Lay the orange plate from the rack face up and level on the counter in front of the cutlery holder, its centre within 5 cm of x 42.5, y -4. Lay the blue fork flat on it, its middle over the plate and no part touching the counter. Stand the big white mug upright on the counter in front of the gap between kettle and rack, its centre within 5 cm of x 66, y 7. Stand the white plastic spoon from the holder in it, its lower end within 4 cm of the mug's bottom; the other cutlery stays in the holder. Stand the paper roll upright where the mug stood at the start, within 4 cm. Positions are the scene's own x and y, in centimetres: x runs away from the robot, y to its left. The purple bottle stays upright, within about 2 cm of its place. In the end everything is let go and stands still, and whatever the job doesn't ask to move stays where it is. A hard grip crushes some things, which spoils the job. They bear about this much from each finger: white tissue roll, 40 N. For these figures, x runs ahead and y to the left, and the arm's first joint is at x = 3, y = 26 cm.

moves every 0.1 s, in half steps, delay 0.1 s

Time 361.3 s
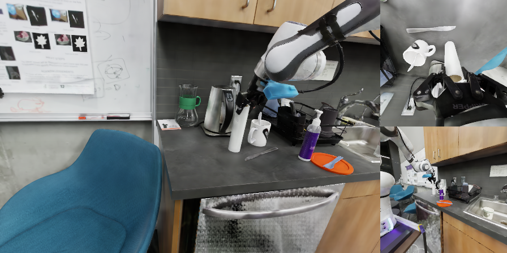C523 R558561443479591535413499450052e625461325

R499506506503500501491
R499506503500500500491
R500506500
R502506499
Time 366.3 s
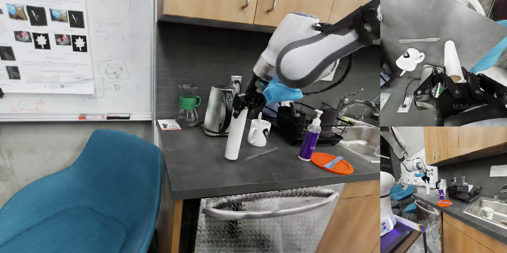C523 R550558422479591536413499450050e632459313

R498498504
hold
hold
hold
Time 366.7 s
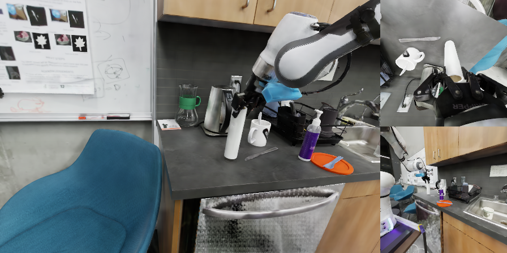C523 R550558423479591536413499450050e631459314

hold
R502512499
R502522499
R502524499
R500522500
R500514500
R498508501
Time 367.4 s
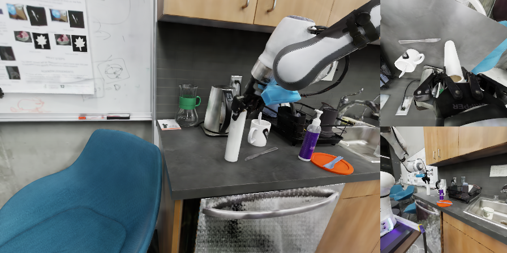C523 R550561423480592535413500450050e631460315

R498506501504500502514
R498504501504500502510
R498504501504500502525
R498504501502502503517
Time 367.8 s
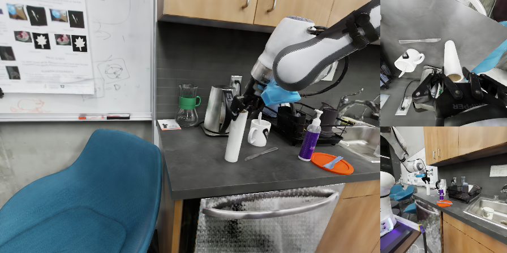C523 R550561423480591535413500450060e630460315

R505482489502502503524
R510460479502502503517
R520420462501500502508
R531386446
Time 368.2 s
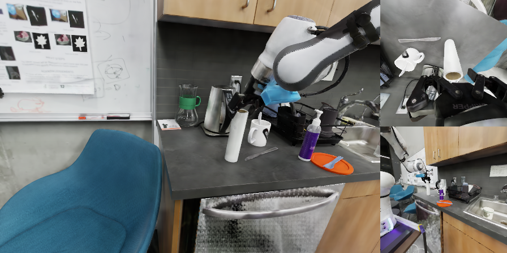C523 R549559423479591536413500450086e631460314

R538380438
R537384437
R529422449
R519460463
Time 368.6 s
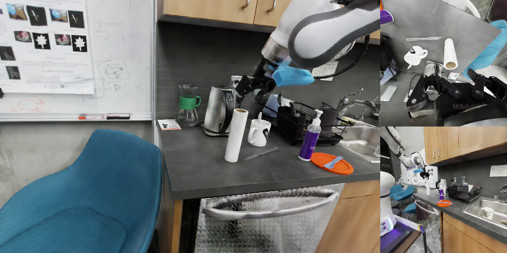C523 R553541417479590538413501451086e639459304

R509488474
R507504481
R505506482
R503504483
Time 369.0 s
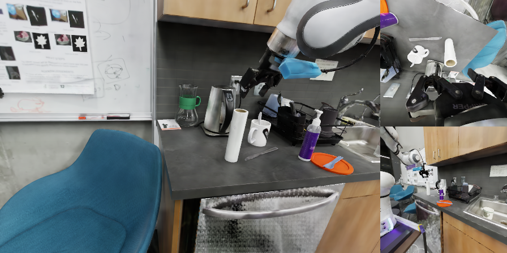C523 R554540416479590538413501451086e642460301

R502500484
R500498486
R498496489
R499496491
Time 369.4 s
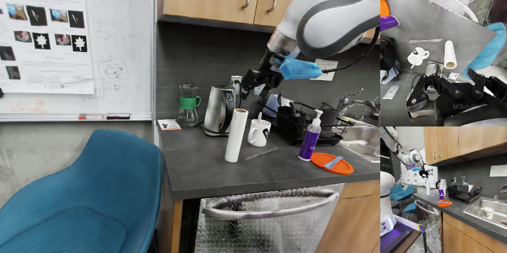C523 R555540415480591537413501451086e642460301

R499498496
hold
hold
hold
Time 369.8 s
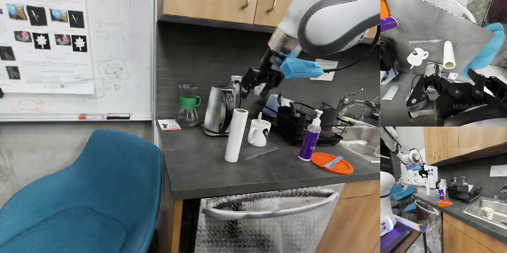C523 R554540414479591536413500451086e643460300

hold
hold
hold
hold
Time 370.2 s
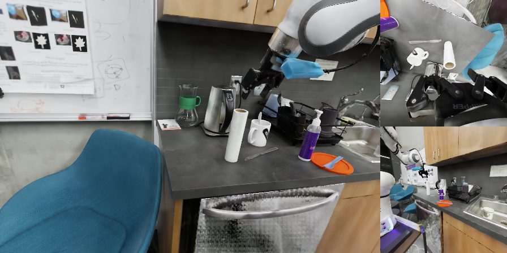C523 R555540414479591536413500450086e643460300

hold
hold
hold
hold
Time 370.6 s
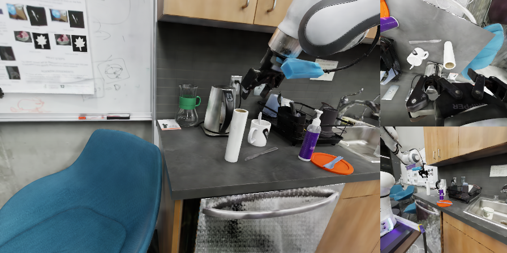C523 R555540414479591536413500450086e643460300

hold
hold
hold
hold
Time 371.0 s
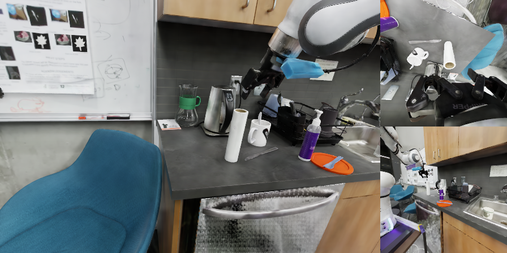C523 R555540414479591536413500450086e643460300

hold
hold
hold
hold
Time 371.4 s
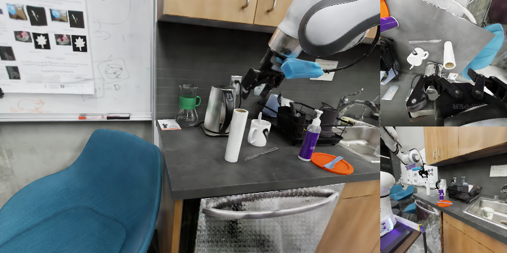C523 R555540414479591536413500450086e643460300

done
